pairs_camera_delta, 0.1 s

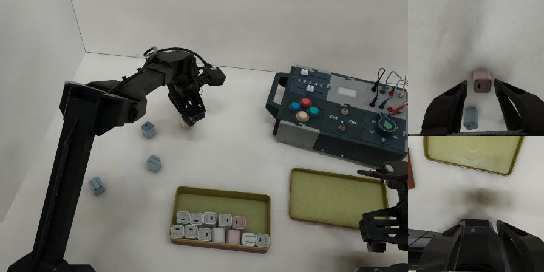R 342 207 680, 0 57 82, 100 -1 0, 52. L -50 -52 988, 0 57 82, 48 72 -50, 45. Camera 820, 0 -57 -82

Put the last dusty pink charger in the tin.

R: position x=+0 y=+0 z=+0 grip=-1 | L: position x=+1 y=+0 z=+0 rotation rx=+0.0 ry=+0.0 rz=+0.1 grip=-6
